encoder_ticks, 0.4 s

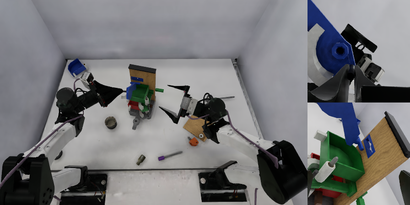R joints 25 72 28 56 -46 -29, 286 -54 255, 33 93 14, 73 -34 60, 92. L joints -3 70 33 39 53 -95, 302 134 280, 57 -82 3, 2 5 100, 7. Camera -109 9 852, 53 -2 -85, -2 -100 1
2327,2871,2367,2684,1529,1723,92,2008,2847,2429,2493,2647,971,7

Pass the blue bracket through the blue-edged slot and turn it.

2327,2871,2367,2684,1529,1723,93,2015,2868,2445,2509,2678,988,0
